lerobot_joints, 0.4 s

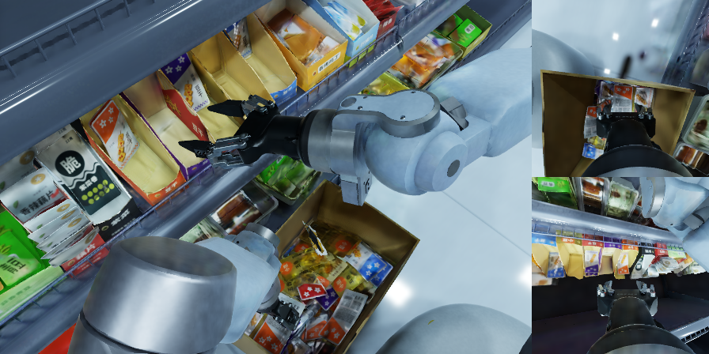R joints -5 66 -49 111 -102 11 -63, 567 97 710, 87 34 -35, -34 94 8, 74. L joints -16 -73 114 -71 100 -26 -17, 371 125 279, -14 -10 -98, 94 29 -17, 72. Camera 228 291 1179, 38 -37 -85, -69 -72 0
{"right_j1.pos": -4.8, "right_j2.pos": 65.6, "right_j3.pos": -49.3, "right_j4.pos": 110.7, "right_j5.pos": -102.4, "right_j6.pos": 11.4, "right_j7.pos": -62.8, "right_grip.pos": 72, "left_j1.pos": -16.5, "left_j2.pos": -73.1, "left_j3.pos": 114.0, "left_j4.pos": -70.9, "left_j5.pos": 100.1, "left_j6.pos": -26.4, "left_j7.pos": -16.7, "left_grip.pos": 69}

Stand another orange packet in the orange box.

{"right_j1.pos": -4.8, "right_j2.pos": 65.6, "right_j3.pos": -49.3, "right_j4.pos": 110.7, "right_j5.pos": -102.4, "right_j6.pos": 11.4, "right_j7.pos": -62.8, "right_grip.pos": 73, "left_j1.pos": -15.1, "left_j2.pos": -73.8, "left_j3.pos": 114.4, "left_j4.pos": -69.0, "left_j5.pos": 101.6, "left_j6.pos": -25.1, "left_j7.pos": -17.7, "left_grip.pos": 70}
